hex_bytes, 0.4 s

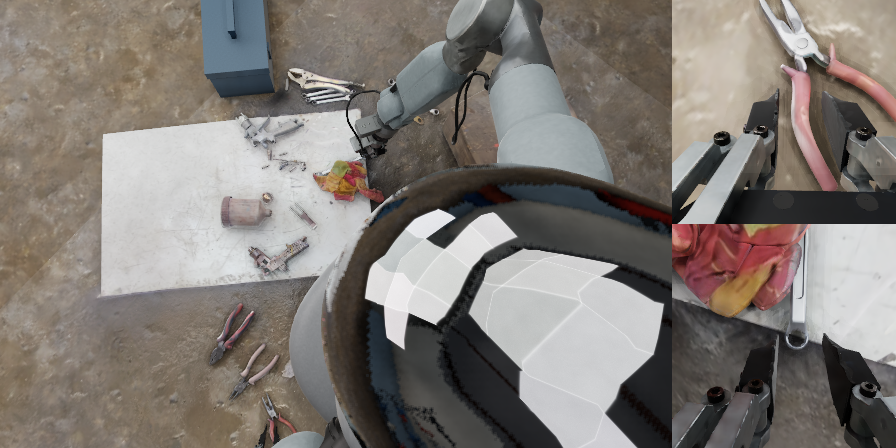R 94 1200 420, -19 98 -7, -37 -1 93, 28. L -186 1210 -396, 2 79 61, 100 -1 -2, 27. Camera 1219, 0 99 16, 100 0 0

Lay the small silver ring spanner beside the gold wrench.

8078048147FB804803FFF800800800800800800B37
